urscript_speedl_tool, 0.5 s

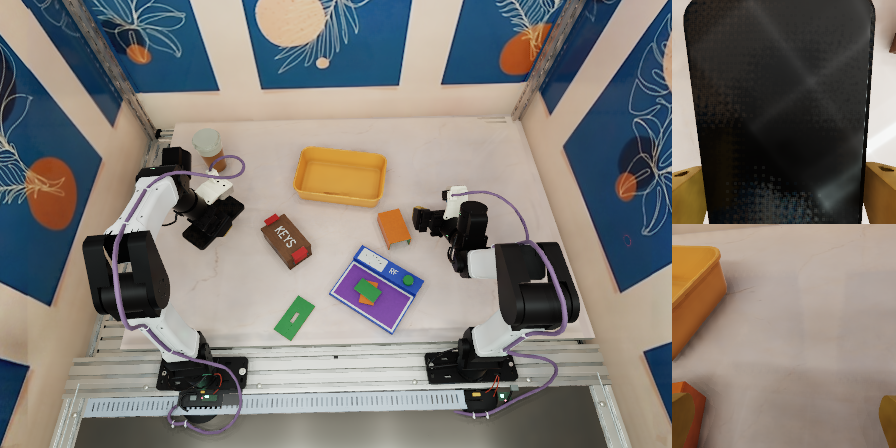R 249 887 562, -21 45 87, 98 15 16, 93. L -329 860 518, 15 97 21, 81 0 -58, 76. Camera 961, -2 86 51, 100 2 0

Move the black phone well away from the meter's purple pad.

speedl(in_tool([0.000, 0.000, 0.000, 0.00, 0.00, 0.00]), a=5) # right
rq_move(0) # right
speedl(in_tool([-0.013, 0.015, 0.106, -0.09, -0.16, -0.05]), a=5) # left
rq_move(66) # left
